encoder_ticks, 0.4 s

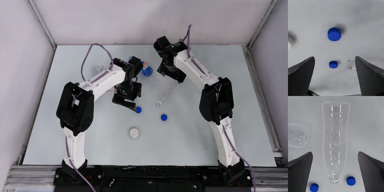R joints 30 131 124 -68 24 58, 441 -100 116, 40 -24 -88, -52 -85 0, 81. L joints -31 115 92 -67 -2 -105, 323 78 82, 3 1 -100, 96 -27 3, 68. Camera -175 16 959, 52 2 -86, 1 -100 -2
2388,3542,3454,1269,2317,2708,81,1700,3362,3100,1291,2029,851,68

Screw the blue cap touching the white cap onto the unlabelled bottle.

2389,3567,3504,1224,2321,2728,80,1694,3373,3122,1257,2044,838,68
